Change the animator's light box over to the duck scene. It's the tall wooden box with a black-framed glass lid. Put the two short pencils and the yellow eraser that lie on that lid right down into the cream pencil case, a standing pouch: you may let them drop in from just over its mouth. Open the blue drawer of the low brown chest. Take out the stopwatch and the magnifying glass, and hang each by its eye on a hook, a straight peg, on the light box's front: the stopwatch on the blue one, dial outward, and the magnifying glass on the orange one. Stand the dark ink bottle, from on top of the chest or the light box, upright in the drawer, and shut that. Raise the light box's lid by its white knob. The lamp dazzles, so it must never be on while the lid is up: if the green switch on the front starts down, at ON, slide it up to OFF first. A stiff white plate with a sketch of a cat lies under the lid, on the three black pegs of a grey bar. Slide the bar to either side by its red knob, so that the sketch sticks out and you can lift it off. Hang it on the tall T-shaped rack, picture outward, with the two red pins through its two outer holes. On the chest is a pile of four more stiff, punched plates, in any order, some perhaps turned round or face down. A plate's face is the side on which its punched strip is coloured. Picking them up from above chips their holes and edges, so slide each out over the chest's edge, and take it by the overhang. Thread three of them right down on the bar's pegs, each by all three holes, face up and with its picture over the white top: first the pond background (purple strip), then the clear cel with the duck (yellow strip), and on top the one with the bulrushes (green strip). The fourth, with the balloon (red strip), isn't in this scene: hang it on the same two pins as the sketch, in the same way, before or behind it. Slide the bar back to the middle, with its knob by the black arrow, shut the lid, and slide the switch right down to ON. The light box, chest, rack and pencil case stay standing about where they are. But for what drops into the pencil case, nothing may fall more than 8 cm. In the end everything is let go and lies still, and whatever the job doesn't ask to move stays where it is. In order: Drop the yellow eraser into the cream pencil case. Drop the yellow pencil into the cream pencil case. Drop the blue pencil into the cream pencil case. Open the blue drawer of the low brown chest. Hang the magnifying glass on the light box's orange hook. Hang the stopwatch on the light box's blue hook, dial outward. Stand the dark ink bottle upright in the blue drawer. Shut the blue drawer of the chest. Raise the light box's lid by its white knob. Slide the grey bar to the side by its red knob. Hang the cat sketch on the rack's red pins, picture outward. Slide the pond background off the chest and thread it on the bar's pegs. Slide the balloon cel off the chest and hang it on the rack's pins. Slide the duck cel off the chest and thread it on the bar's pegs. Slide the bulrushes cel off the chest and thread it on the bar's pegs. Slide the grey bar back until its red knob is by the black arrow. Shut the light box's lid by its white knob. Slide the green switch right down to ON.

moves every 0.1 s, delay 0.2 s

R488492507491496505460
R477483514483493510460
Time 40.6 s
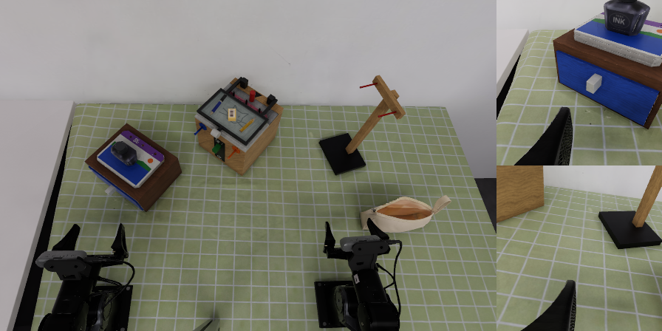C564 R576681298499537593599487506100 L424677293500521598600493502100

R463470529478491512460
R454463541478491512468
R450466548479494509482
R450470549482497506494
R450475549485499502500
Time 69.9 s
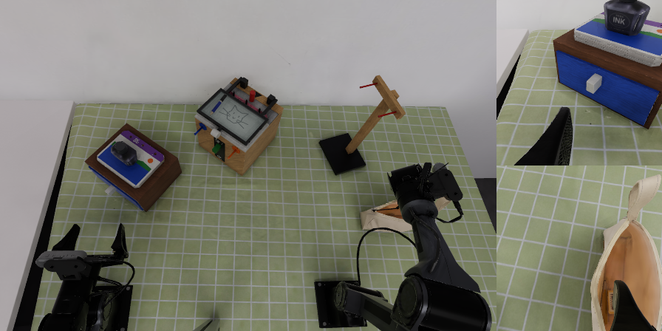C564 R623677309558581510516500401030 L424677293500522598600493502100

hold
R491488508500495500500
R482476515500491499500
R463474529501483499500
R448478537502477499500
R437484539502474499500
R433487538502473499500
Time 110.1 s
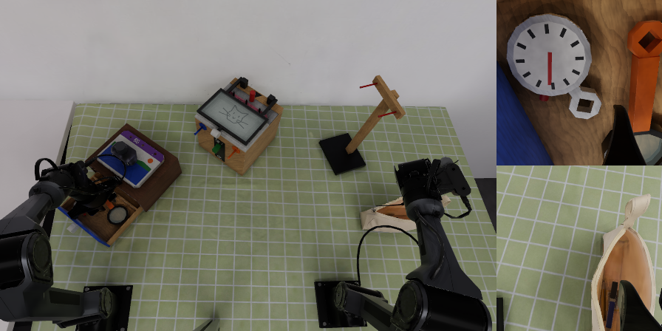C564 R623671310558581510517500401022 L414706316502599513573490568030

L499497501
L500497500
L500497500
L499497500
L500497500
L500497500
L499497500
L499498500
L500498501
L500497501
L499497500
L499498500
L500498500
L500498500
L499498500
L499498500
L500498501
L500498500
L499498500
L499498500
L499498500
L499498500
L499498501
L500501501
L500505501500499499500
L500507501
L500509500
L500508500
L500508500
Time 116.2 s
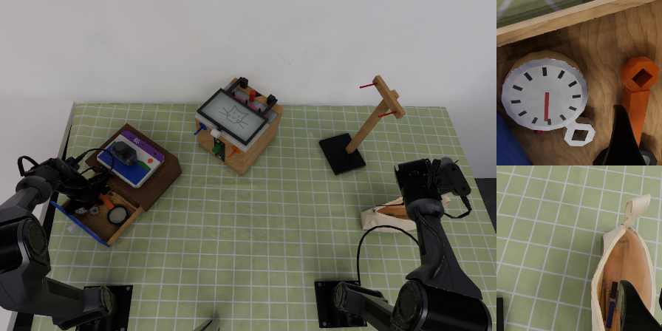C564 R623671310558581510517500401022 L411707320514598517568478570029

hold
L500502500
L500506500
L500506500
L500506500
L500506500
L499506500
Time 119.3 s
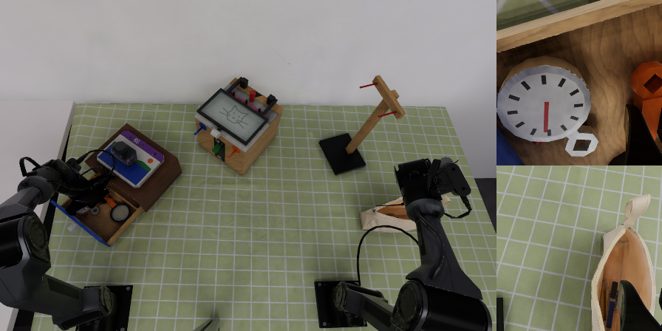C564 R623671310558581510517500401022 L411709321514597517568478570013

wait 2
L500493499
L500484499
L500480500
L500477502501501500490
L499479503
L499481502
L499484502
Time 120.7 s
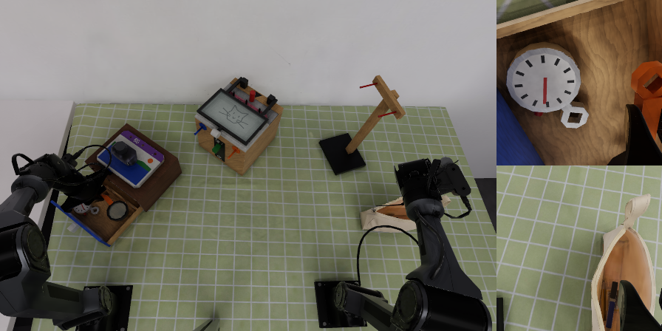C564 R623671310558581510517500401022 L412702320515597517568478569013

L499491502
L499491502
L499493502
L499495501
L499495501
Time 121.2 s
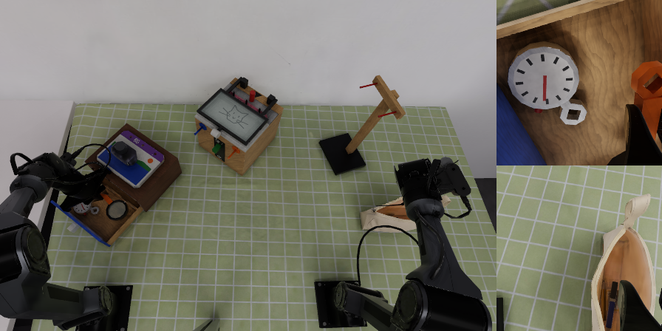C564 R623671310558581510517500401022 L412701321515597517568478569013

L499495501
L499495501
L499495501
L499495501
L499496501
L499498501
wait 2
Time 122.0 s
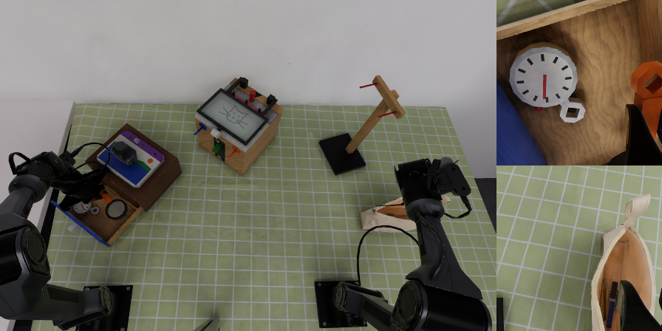C564 R623671310558581510517500401022 L411700321514597518569477569013

hold
L502488498502501501490
L503476496503502502490
L514463485511511509490
L524456474519518515490
L539462466527526516490
L548470465531529515490
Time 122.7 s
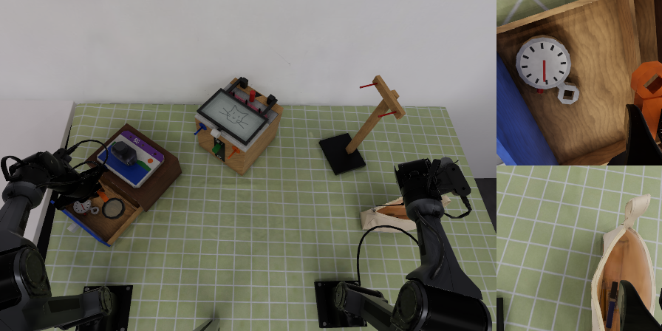C564 R623671310558581510517500401022 L415688317508596527576476560013

L559482476536531509490
L567490486538532503490
L572495503537531498490
L575494516537529494490
L573491530536526494490
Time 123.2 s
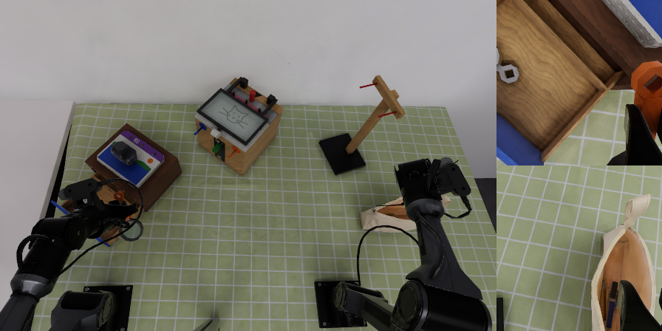C564 R623671310558581510517500401022 L440681306518575564595470508013

L572489538536524496490
L569492540534524499490
L566493538534524502490
L561497530531524502490
L559497524529523501490
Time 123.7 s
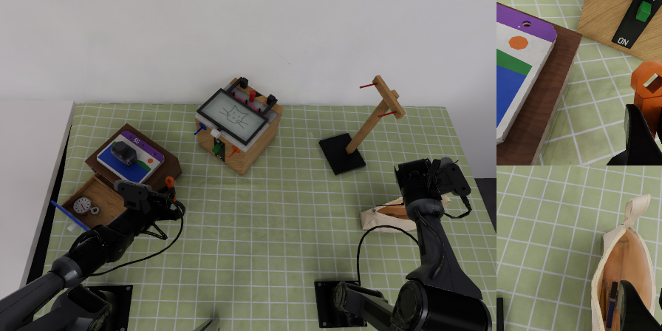C564 R623671310558581510517500401022 L467681321545542579589475462013

L551499516525521500490
L546501511522520499490
L537502508518516498490
L531502506514513498490
L523500507510509498490
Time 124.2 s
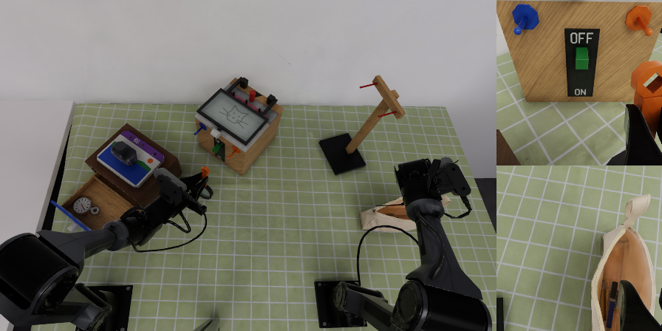C564 R623671310558581510517500401022 L486684329566521572575493434013

L518499508507506498490
L514498507505503499490
L511498507503502499490
L508498505503501499490
L506499503
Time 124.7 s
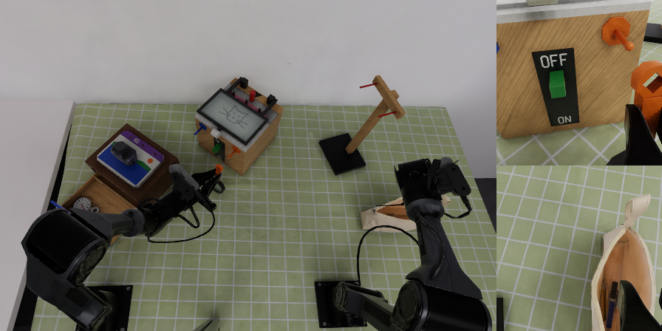C564 R623671310558581510517500401022 L493685333571515569570497428013

L505501501
L505500501
L505499500
L504499500
L504499499
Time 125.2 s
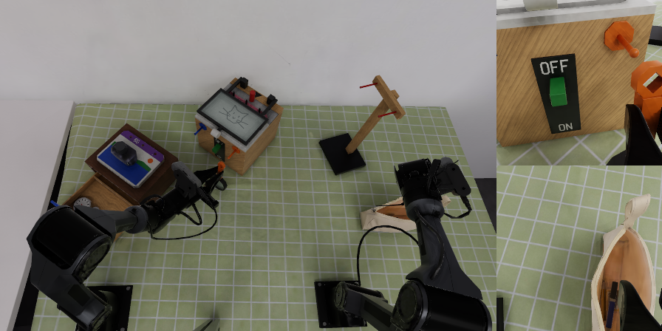C564 R623671310558581510517500401022 L494685334571514569569497428013

L503500499
L503500499
L503500499
L503499499
L503499499
L503499499
L503499499
L503499499
L502499499
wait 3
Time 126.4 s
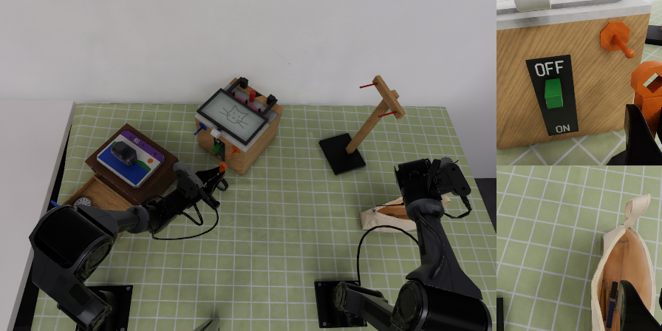C564 R623671310558581510517500401022 L495685334572514568569498428013

hold
hold
hold
hold
hold
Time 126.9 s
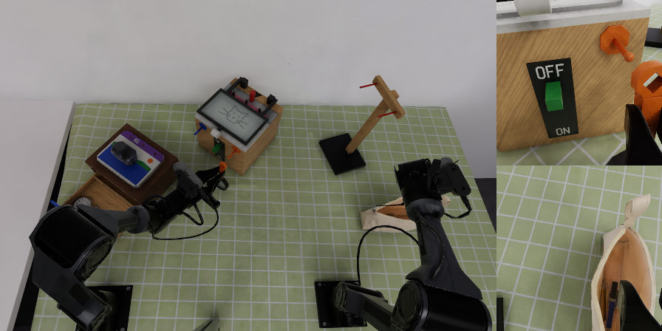C564 R623671310558581510517500401023 L495684334572513568569498428013

L502500503
L504500507
L504499509
L504500508
L502502506
L502503504
L501503503
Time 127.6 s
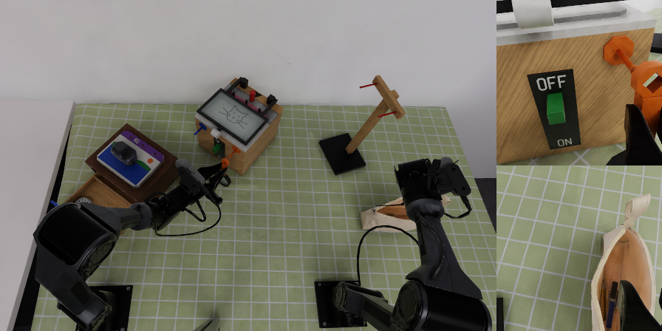C564 R623671310558581510517500401023 L496683337572511568569499428013

L501503503
L500503502
L500503502
L499503501
L499503501
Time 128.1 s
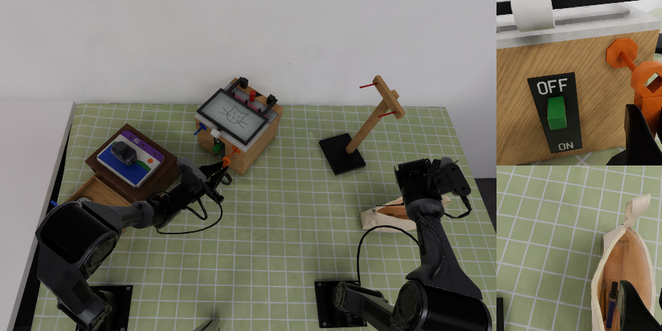C564 R623671310558581510517500401023 L497683338572511569569499428013

L499503500
L500503500
L500503500
L499503501
L499503501
L499503500
L499503500
L499503500
L499503500
L499503500
L499503500
L499503500
L500502500
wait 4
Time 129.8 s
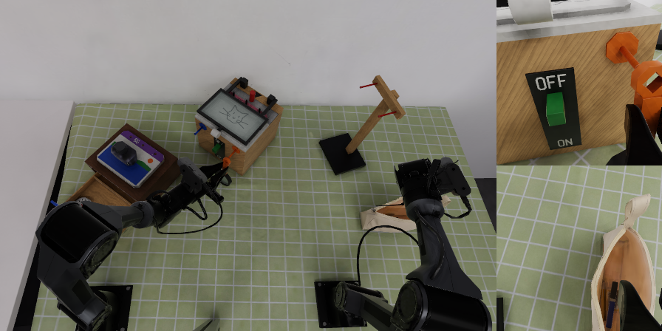C564 R623671310558581510517500401023 L497684338572513568569498428013

hold
L500499501
L499499502
L499498502
L499499502
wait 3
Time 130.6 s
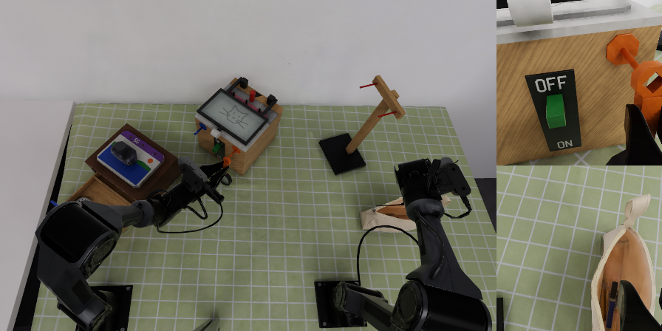C564 R623671310558581510517500401023 L497684338572513568569498428013

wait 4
L501499502
L503500504
L504500505
L505501506
L506502506
L505502505
L505501505
L505500505
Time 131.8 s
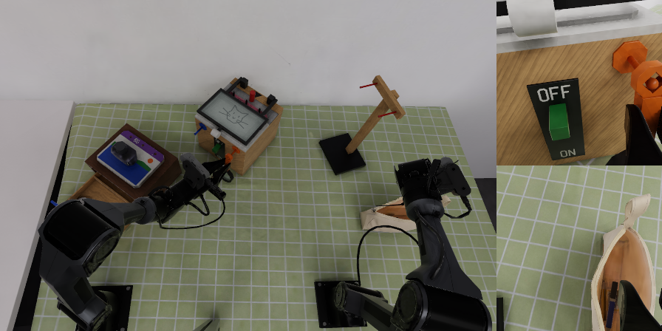C564 R623671310558581510517500401023 L498684340572513568569499427013

L504500504
L504501503
L503501502
L503501502
L503501501
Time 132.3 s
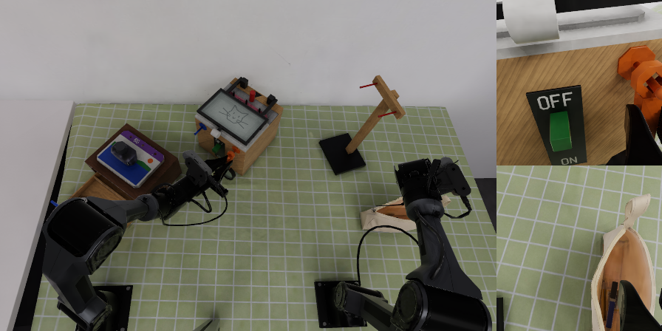C564 R623671310558581510517500401023 L500684342572513568569499427013

L502501500
hold
hold
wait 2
L501501500500500499524
L501501500500500500524
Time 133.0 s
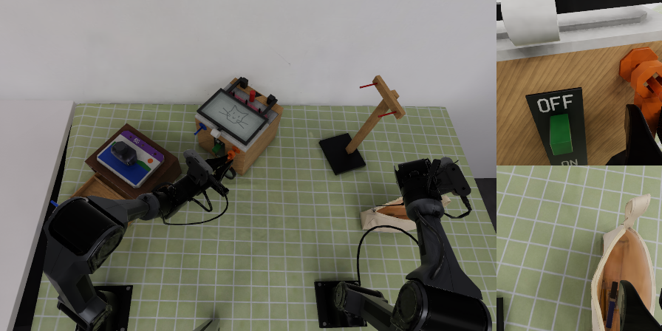C564 R623671310558581510517500401023 L500684343572513568569499427013

L500500500500500500517
hold
hold
hold
hold
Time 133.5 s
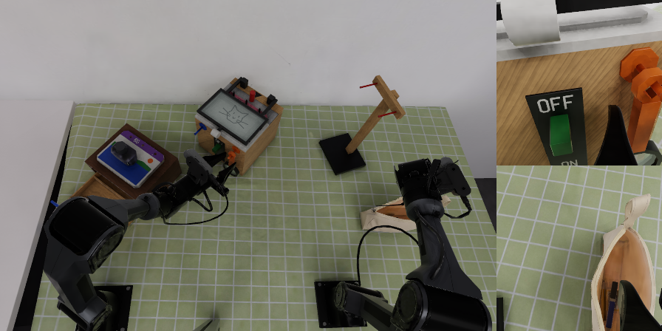C564 R623671310558581510517500401023 L500684343572513568569498428036

hold
hold
L491500490
L481500480
L472498474501500506500
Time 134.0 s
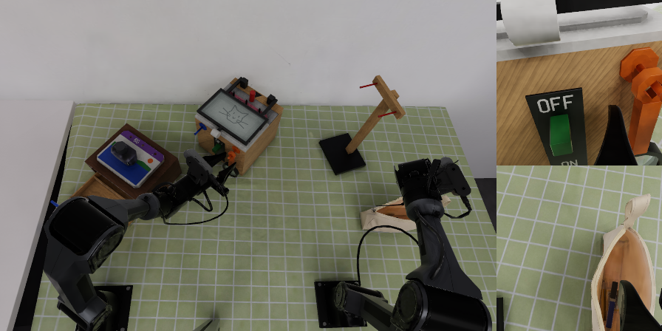C564 R623671310558581510517500401023 L500684342572513568569498428036

L467495475503499511500
L458491480507498526500
L449492484509497539500
L437492483509497549500
L430492479507497552500
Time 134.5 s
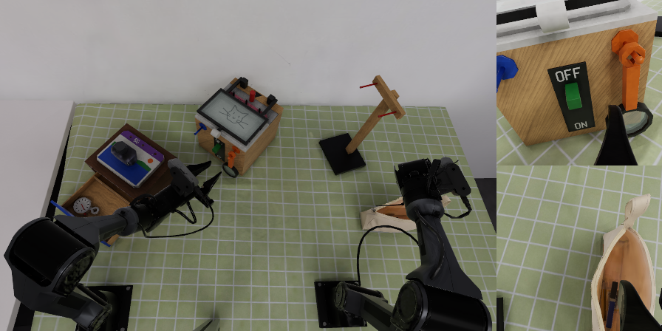C564 R623671310558581510517500401023 L486680333567524571569517429036

L425495473503499553500
L423497469500501553500
L426503471494503550500
L448505479493505536500
L450506478490508535500
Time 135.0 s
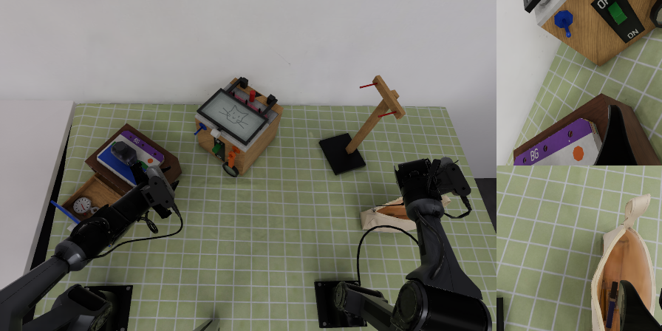C564 R623671310558581510517500401023 L457675323536558573539562432036

L446512480484511536500
L437518481479513542500
L435525485473515540500
L435530488469514536500
L438531490469513530500
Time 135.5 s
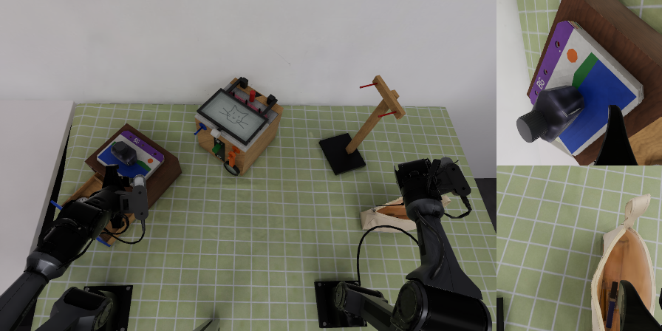C564 R623671310558581510517500401023 L434679316508584553498554416036

L442530490470513525500
L450526489473511518500
L457523489475509514500
L467521490480507509500
L474521490484505507500
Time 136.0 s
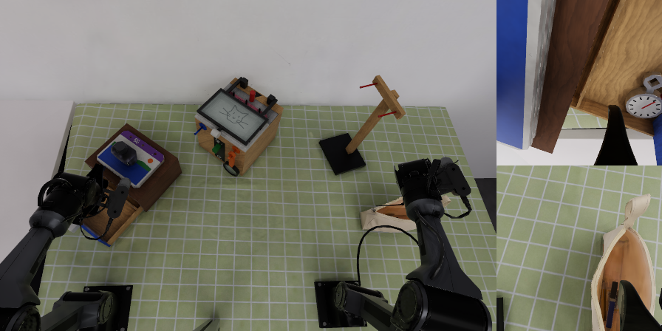C564 R623671310558581510517500401023 L412690313485597519472514405036

L484520492489504504500
L490519494493503503500
L494516495495502502500
L496515495497502501500
L497512495497501501500
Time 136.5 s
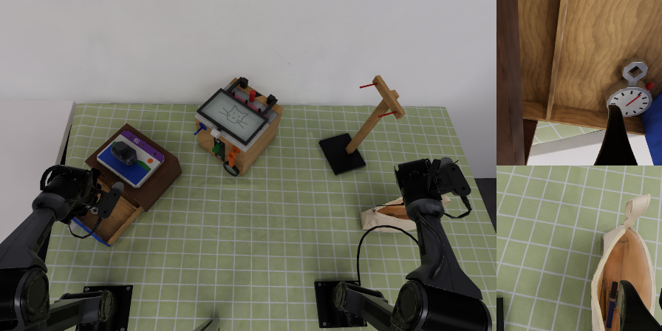C564 R623671310558581510517500401023 L406697311481598507469500405036

L498511496
L498509496
L499508495
L499506495
L499505495
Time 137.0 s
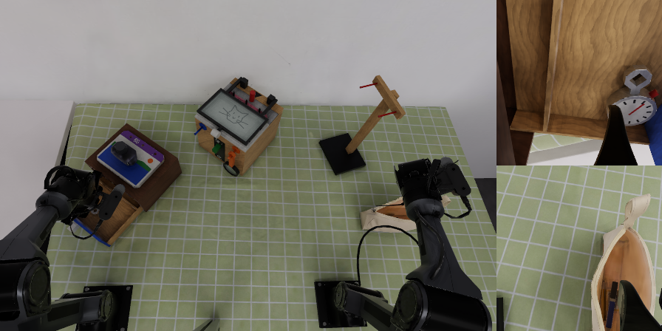C564 R623671310558581510517500401023 L406700312480598506468500405036

L499505495
L498505495
L498505495
L499504495
L499504495
L499504495
L499504495
L499504495
L499504495
L499503496
L499501498
hold
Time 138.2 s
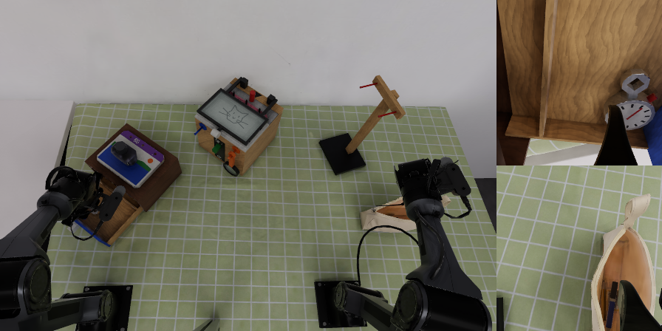C564 R623671310558581510517500401023 L405701311480598505468498405036

hold
L500507499
L501514499
L501517499
L501516500
L500512501
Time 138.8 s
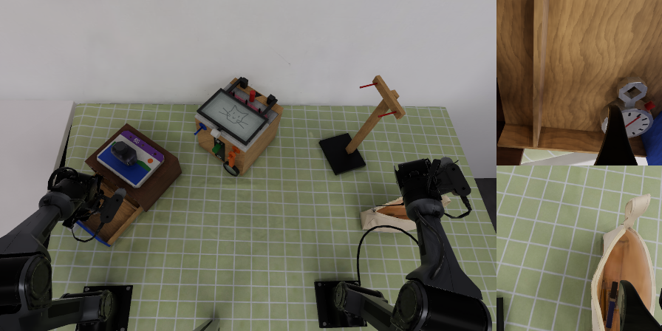C564 R623671310558581510517500401023 L405704310480598503468497405036

L500510501
L501507501
L501505501
L501504501
L501504500
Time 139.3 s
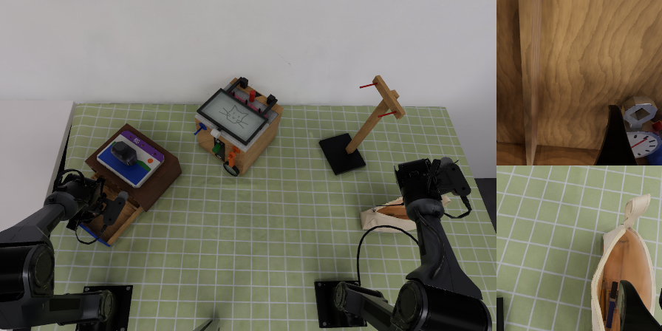C564 R623671310558581510517500401023 L405708310480598504468497405036

L501503499
L501502499
L501502499
L501502499
L501501499
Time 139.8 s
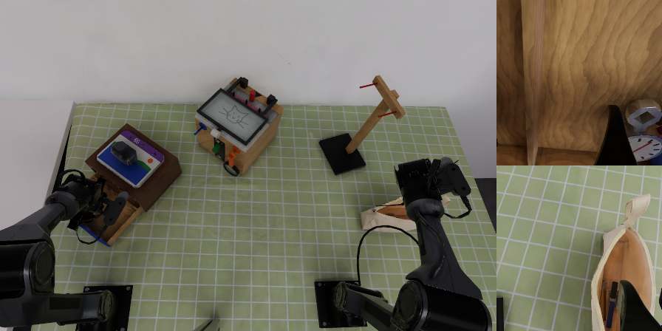C564 R623671310558581510517500401023 L405709310480598505468498405036

hold
L501501498
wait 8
L500500500500500500490
L500500500500500500490
L500500501500501500481
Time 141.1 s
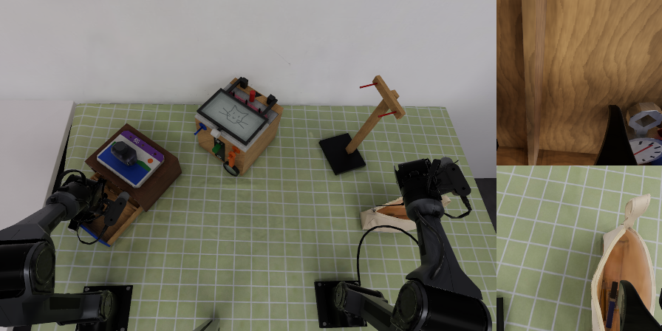C564 R623671310558581510517500401023 L406709310480598505468498405031

L500499502500501500482
L500499501500501500485
L500499501500501500490
L500499502500500500490
L500499502500500500490
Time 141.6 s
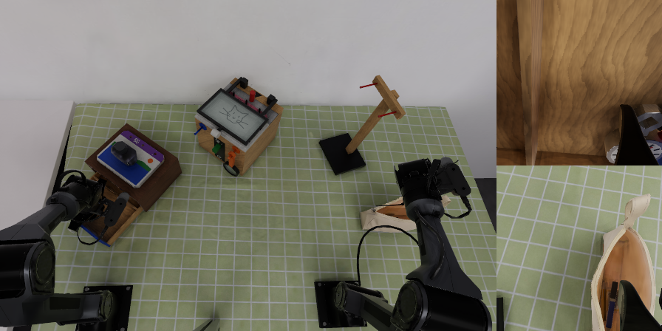C564 R623671310558581510517500401023 L406709310480598504468498405021

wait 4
L500490501
L500481501
L500477500
L500477500
L500481500
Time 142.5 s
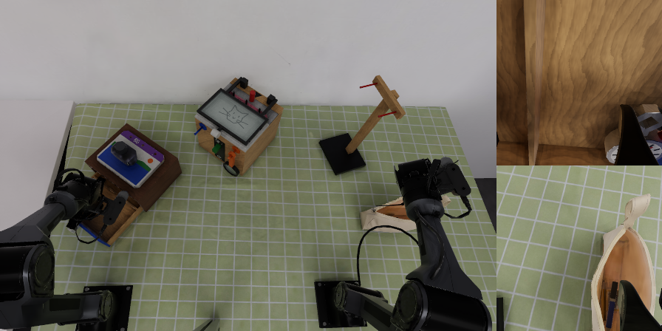C564 R623671310558581510517500401023 L405707310479598504468497405021

L500484500
L500487500
L500490500
L500491500
L500492501
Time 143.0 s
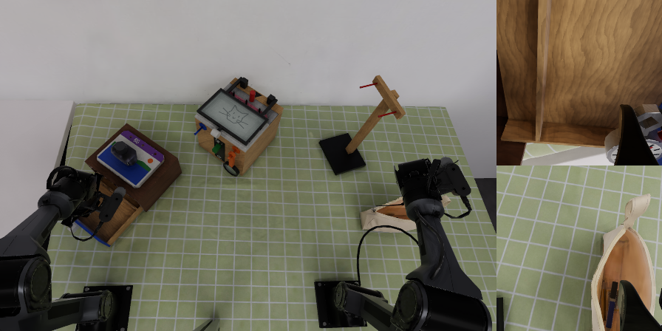C564 R623671310558581510517500401023 L405701310479598503467496406021

L500494501
L500495501
L500495501
L500495501
L500496501
L500496501
L500496501
L500496501
L501483502503500499490
L501472502504499499490
L512460510514493496490
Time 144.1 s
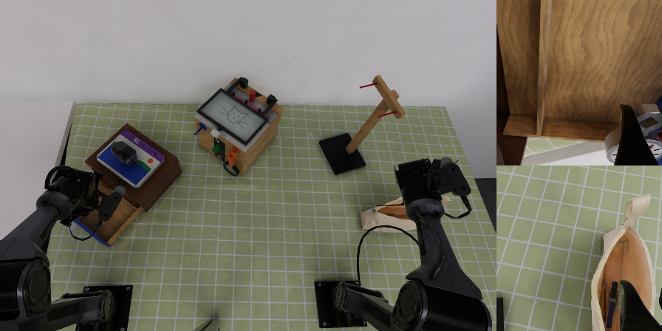C564 R623671310558581510517500401023 L406698310480598504467497406021

L521455516523487493490
L532448523533483487490
L539443527538481482490
L543439529541483476490
L545436530542484473490
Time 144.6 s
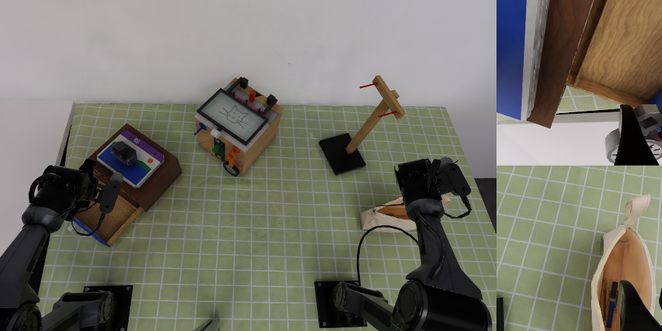C564 R623671310558581510517500401023 L414680316486594532483529406021

L547436532541488469490
L549436533540490466490
L554443538538495462490
L558450541535498459490
L562473544528503459490
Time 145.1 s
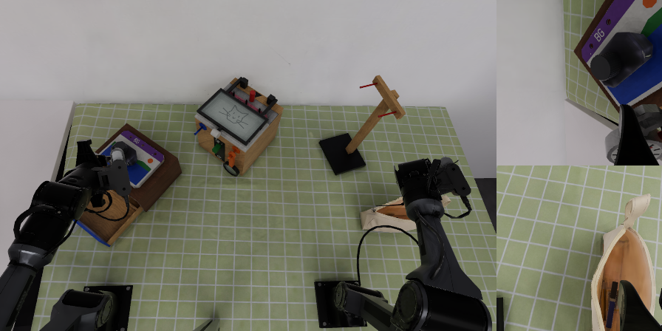C564 R623671310558581510517500401023 L433657329509565576520574435021

L564493545522506459490
L558517538514508463490
L552529531509510466490
L544535520505511472490
L537536512502510475490
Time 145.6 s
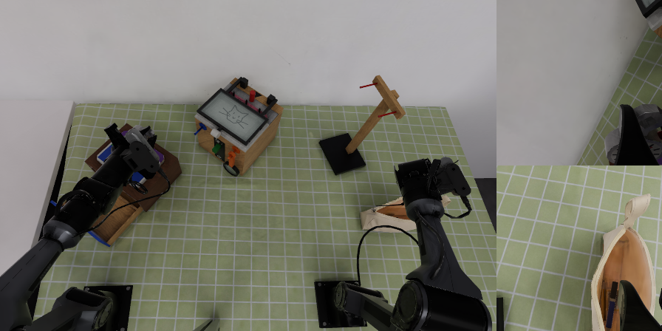C564 R623671310558581510517500401023 L455658347536530588555570454021

L528532505501509479490
L522528501500507482490
L518522500500506486490
L516517501500505488490
L515510504501503491490
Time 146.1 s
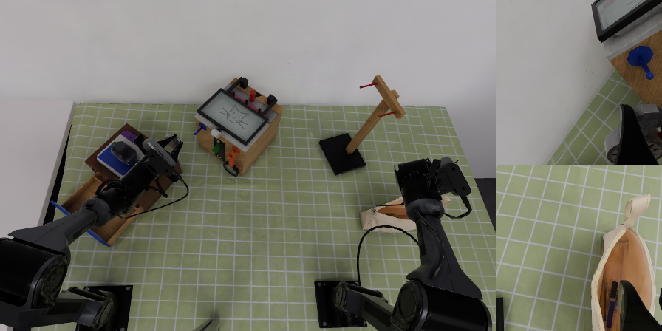C564 R623671310558581510517500401023 L466674350551520584566553447021

L514504506501503493490
L512498507502502495490
L510494509502501495490
L509493507503501496490
L507493506502500496490
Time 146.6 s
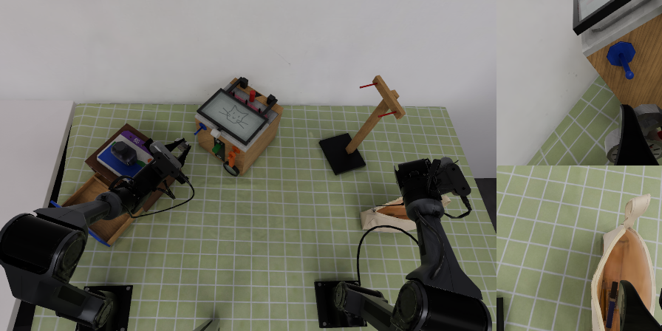C564 R623671310558581510517500401023 L470679352554519582567549444021

L505493504502500496490
L504493504502500497490
L503494503502500497490
L503495502502500497490
L502495502502500497490
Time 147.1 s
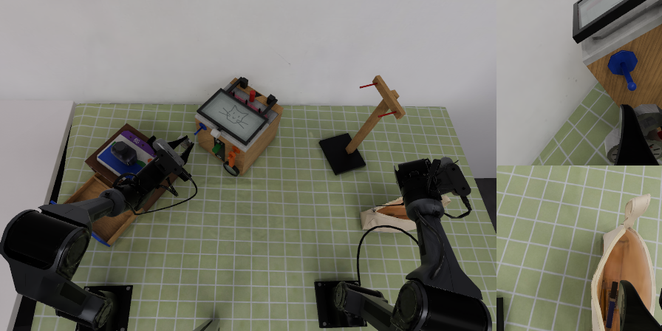C564 R623671310558581510517500401023 L471678354554518582567549445021

L502495502502500497490
L503494501502500497490
L503493501502500497490
L502493501502500497490
L502494502502500497490
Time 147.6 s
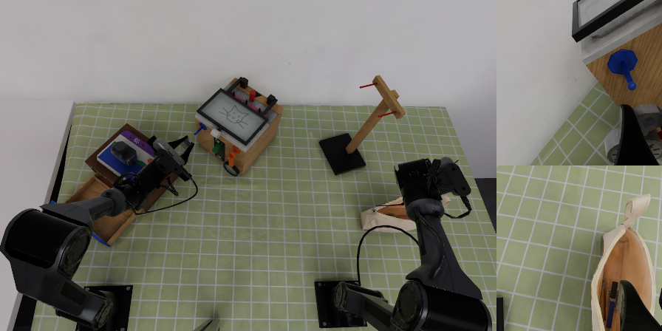C564 R623671310558581510517500401023 L471679354554518582568548444021

L502493502502500497490
L502493501502500497490
L502494501502500497490
L502494501502500497490
L502494501502500497490
L502494501502500498490
L502494501502500498490
L502494501502500498490
L502494501502500498490
L502494501502500498490
L502494501502501498490
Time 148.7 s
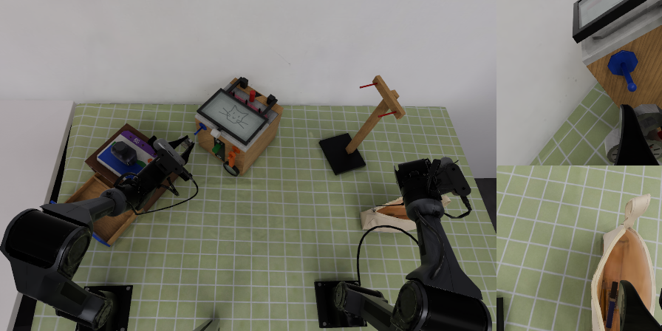C564 R623671310558581510517500401023 L471679354554518582568548445021

L501494501502501498490
L501494501502501498490
L502495501
L502494501
L502494501502500498490
L502495501
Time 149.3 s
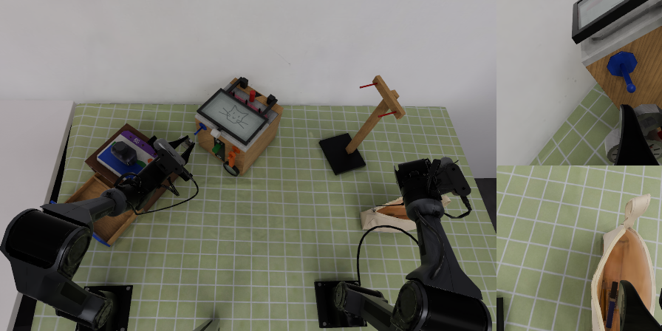C564 R623671310558581510517500401023 L472679354554518582568548445021

L503493503
L504492506501500499490
L505493507
L505496507
L505498505
L504499503
L503499503
